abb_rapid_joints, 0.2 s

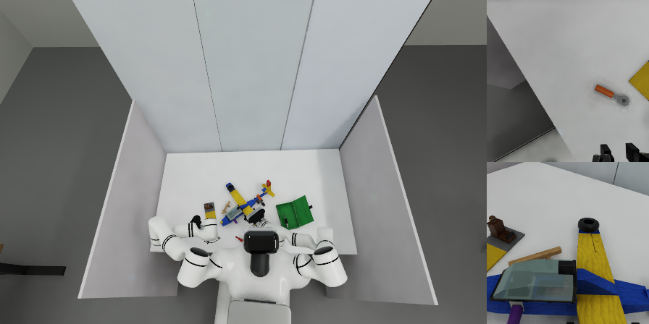R joints 26 114 -159 -79 -18 43 67, 324 27 62, 54 37 -75, 59 -80 3, 61. L joints -33 -80 151 123 139 89 37, 181 242 124, 7 11 -99, 86 -51 0, 24. Camera -90 41 1522, 46 2 -89, 0 -100 -2
T_ROB_R: MoveAbsJ [26.0,114.5,-158.5,-79.0,-17.8,43.3,66.9], vmax, fine, tool0;
T_ROB_R: g_MoveTo 60.6;
T_ROB_L: MoveAbsJ [-32.9,-79.8,150.8,123.3,139.5,89.0,36.9], vmax, fine, tool0;
T_ROB_L: g_MoveTo 23.5;

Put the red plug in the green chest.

T_ROB_R: g_MoveTo 62.0;
T_ROB_L: MoveAbsJ [-32.9,-79.7,150.7,123.4,139.2,89.0,36.8], vmax, fine, tool0;
T_ROB_L: g_MoveTo 24.3;
